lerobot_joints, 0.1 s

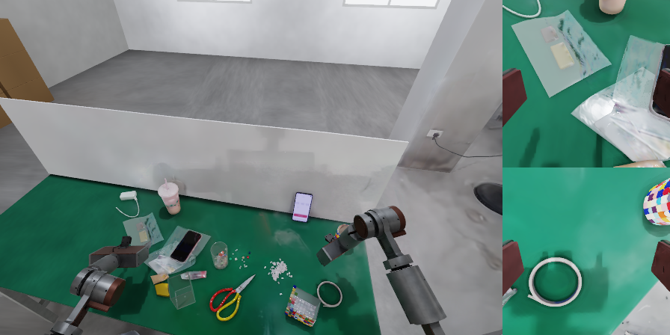R joints 121 -80 -106 -80 13 93 -15, 502 -291 145, 27 0 -96, 47 -87 13, 84. L joints -80 -89 102 -101 16 45 -20, 545 433 133, 74 2 -67, 3 -100 0, 84. Torso joints 168. Base. Camera 59 -2 950, 75 0 -66, 0 -100 0
{"right_j1.pos": 120.9, "right_j2.pos": -80.4, "right_j3.pos": -106.0, "right_j4.pos": -80.2, "right_j5.pos": 13.2, "right_j6.pos": 92.7, "right_j7.pos": -15.4, "right_grip.pos": 100, "left_j1.pos": -79.6, "left_j2.pos": -88.8, "left_j3.pos": 102.2, "left_j4.pos": -101.1, "left_j5.pos": 15.6, "left_j6.pos": 44.6, "left_j7.pos": -20.0, "left_grip.pos": 100, "t1.pos": 168.0, "forward.pos": 0.0, "left.pos": 0.0, "turn_left.pos": 0.0}

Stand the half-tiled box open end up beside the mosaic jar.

{"right_j1.pos": 121.2, "right_j2.pos": -80.8, "right_j3.pos": -106.4, "right_j4.pos": -80.9, "right_j5.pos": 13.3, "right_j6.pos": 94.7, "right_j7.pos": -16.6, "right_grip.pos": 100, "left_j1.pos": -79.6, "left_j2.pos": -88.8, "left_j3.pos": 102.2, "left_j4.pos": -101.1, "left_j5.pos": 15.6, "left_j6.pos": 44.6, "left_j7.pos": -20.0, "left_grip.pos": 100, "t1.pos": 168.0, "forward.pos": 0.0, "left.pos": 0.0, "turn_left.pos": 0.0}
